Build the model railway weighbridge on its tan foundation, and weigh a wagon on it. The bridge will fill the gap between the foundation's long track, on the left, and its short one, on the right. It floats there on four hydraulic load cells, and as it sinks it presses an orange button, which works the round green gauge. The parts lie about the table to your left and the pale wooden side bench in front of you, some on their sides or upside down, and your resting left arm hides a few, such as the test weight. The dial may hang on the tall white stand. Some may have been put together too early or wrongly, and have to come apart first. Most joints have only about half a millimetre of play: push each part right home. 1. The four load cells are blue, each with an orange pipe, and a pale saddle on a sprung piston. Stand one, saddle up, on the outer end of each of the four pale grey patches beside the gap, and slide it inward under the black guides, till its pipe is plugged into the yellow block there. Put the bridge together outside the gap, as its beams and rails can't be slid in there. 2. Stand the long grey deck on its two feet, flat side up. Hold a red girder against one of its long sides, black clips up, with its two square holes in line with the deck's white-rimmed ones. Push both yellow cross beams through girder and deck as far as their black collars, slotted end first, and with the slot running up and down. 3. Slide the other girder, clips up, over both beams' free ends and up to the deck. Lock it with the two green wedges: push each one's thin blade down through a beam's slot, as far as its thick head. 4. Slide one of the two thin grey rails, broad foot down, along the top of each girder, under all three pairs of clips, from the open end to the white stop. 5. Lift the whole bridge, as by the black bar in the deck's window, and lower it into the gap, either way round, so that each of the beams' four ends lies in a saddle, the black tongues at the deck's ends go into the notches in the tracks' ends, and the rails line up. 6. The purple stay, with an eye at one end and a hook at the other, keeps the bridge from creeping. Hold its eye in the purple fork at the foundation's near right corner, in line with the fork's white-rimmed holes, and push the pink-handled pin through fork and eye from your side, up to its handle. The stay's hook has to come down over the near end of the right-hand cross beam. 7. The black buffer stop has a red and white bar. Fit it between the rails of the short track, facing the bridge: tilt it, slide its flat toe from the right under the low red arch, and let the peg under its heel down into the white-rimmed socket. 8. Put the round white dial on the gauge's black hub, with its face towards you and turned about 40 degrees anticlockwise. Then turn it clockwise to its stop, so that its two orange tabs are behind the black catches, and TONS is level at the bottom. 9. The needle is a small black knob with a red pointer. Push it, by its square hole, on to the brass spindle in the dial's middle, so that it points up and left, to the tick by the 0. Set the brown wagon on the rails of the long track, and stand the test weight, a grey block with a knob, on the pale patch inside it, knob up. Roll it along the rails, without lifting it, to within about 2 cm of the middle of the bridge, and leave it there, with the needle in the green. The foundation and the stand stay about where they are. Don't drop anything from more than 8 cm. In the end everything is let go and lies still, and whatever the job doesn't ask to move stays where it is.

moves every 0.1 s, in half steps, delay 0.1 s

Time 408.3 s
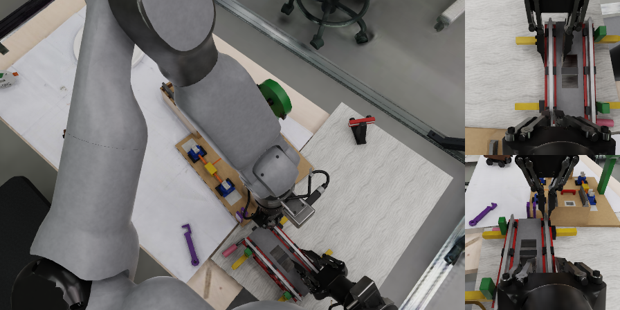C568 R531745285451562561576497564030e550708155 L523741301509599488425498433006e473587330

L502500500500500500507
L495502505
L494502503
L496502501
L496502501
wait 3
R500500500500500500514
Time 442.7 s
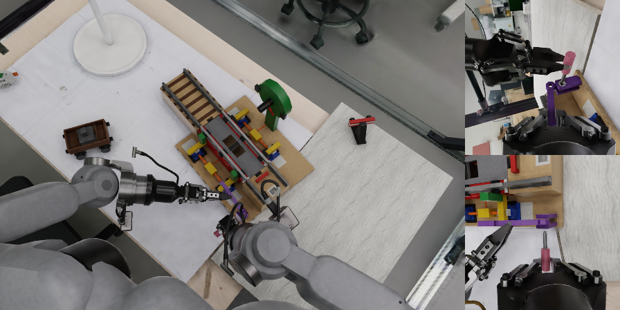C568 R488746300474592529557539428014e589681232 L498734316595530499471594519011e368661272

L503504504
L500506502503502495490
L498506502507504491490
L497510505509504490490e508516511
L497512505509504490490e510520509
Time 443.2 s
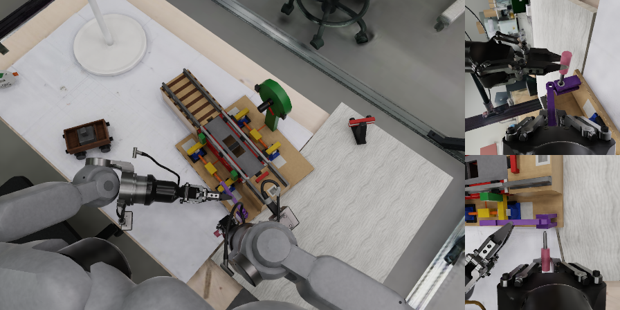C568 R488746300474592529557539428014e589681232 L499735316597526498475594523011e369663273

L497510505505502495490
L499506504
hold
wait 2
L500502502501500496490
L498504502505502493490
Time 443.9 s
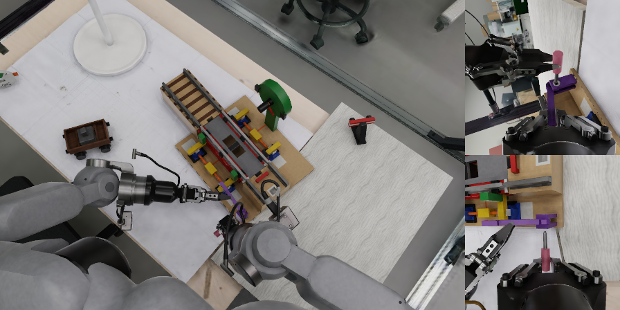C568 R488746300474592529557539428014e589681232 L498737316597522497479594526011e370665274

L496508503
L497512505
L497512505e507520483
L499508504e506520479
L499508504
